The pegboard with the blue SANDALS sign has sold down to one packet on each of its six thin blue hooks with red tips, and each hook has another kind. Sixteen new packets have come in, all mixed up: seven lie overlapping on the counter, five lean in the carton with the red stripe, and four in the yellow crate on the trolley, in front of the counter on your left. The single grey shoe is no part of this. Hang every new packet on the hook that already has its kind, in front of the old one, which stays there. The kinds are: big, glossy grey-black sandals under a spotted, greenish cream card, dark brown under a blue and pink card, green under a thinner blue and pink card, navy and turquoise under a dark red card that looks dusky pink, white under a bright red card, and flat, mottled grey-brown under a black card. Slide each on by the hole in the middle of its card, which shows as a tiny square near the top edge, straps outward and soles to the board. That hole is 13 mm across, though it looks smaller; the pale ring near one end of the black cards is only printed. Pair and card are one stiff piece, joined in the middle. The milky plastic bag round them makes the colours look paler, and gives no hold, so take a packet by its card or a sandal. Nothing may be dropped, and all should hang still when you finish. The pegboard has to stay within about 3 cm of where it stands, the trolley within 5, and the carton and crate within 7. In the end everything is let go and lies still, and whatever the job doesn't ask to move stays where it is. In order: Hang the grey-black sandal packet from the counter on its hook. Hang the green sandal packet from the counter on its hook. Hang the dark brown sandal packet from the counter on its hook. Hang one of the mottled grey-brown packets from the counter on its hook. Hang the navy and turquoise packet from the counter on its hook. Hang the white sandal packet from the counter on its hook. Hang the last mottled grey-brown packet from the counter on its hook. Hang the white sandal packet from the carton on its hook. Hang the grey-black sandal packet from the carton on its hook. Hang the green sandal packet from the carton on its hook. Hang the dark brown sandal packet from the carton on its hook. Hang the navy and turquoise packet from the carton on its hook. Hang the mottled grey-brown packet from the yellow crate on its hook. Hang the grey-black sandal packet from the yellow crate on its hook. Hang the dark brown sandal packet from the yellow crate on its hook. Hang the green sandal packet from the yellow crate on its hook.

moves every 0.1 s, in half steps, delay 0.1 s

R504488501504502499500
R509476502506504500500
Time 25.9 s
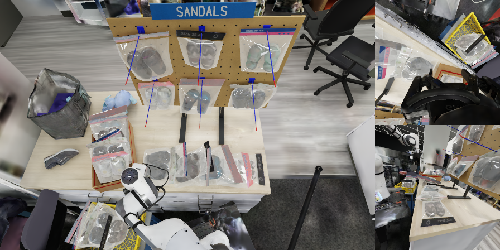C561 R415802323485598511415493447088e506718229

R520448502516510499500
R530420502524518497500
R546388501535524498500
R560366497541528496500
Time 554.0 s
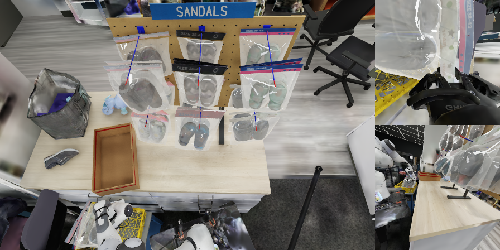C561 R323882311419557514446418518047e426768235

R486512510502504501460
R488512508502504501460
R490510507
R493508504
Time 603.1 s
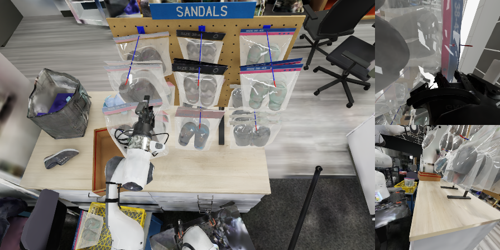C561 R450680383509494599485401495040e443744224

R488468487505498509490
R490468486505498509490
R490468486505498509490
R490474488505498509490
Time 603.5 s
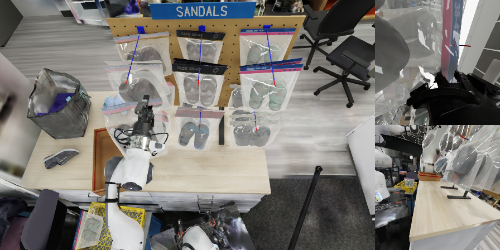C561 R449679382509493599486401495040e443744224

R493482492504500507490
R497492497
hold
hold
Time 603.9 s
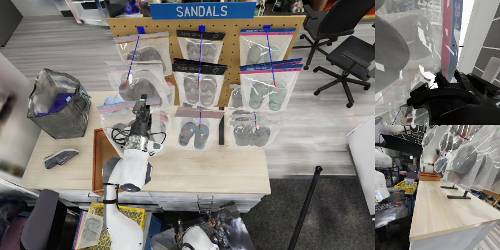C561 R448675381508492599490401493040e443744224

R502504501
hold
hold
hold
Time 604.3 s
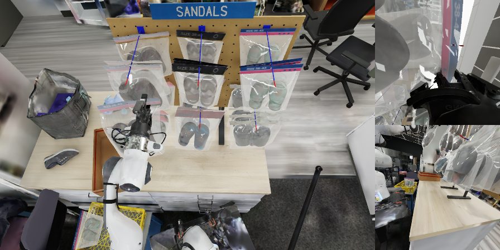C561 R448675381509492599490401493040e443745225

hold
hold
hold
hold
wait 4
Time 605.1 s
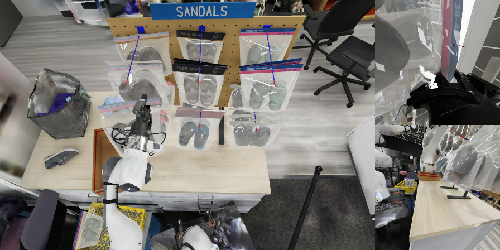C561 R448676381509492599490401493040e442745225

hold
R500492500
R501488504
R501472510
R501458516
R501444523
R500434527
R499432532
R500430535
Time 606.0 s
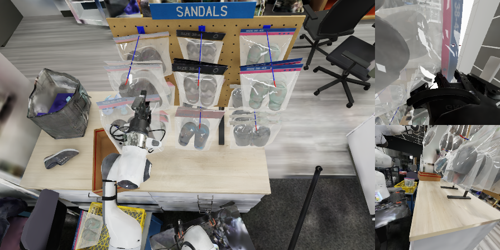C561 R449671383510491599489401492040e442744229

R501438537
R499448538
R496462535
R495472531
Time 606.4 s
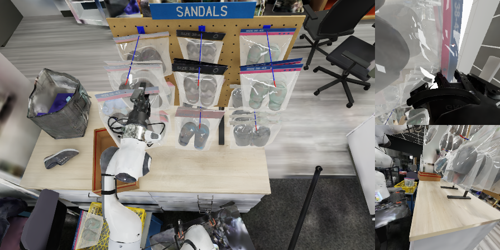C561 R449664387511491599489401492040e442742234

R494480521
R494484514
R495484510
R496486507
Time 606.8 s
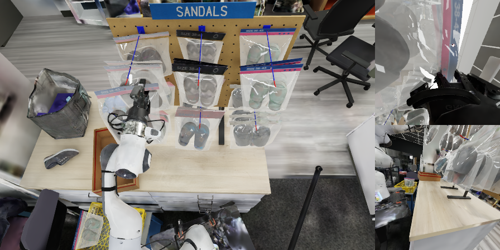C561 R449663389511491599489401492040e443741237

R498486507
R500488508
R500490506
R499496504
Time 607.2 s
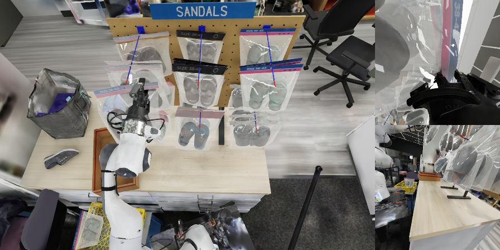C561 R449662389509491599490401492040e444740237

hold
hold
R498504499
hold
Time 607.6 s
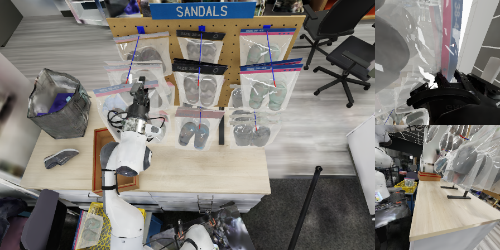C561 R449661390508492599490401493040e445739238

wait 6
R504500499
R504500501
R506500505
R506498507499502498490
R505498509
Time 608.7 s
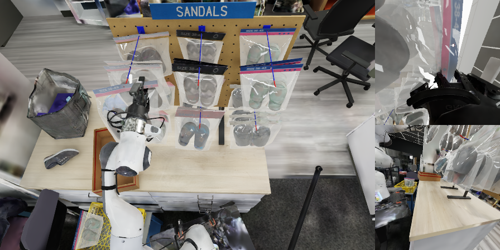C561 R449661390509492599490401493040e445739238

R502498512
R498496513
R496496514
R496494514
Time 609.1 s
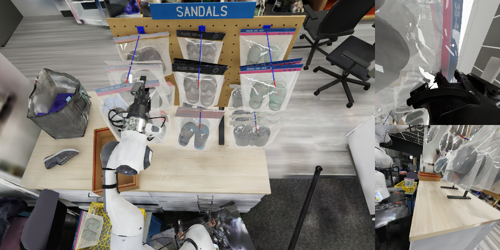C561 R450661391510492599489401493040e444739239

R496494514
R496494514
R494494516
R494496516
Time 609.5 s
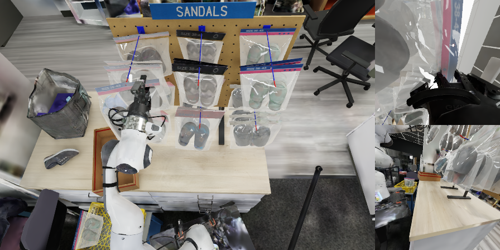C561 R450661392510492599489401493040e444739240

R495496518
R494496516
R494494514
R495494512
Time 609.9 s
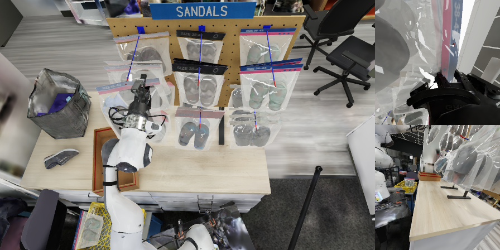C561 R450662394511492599488401493040e444739241

R495494512
R495494510
R495494510
R496494507
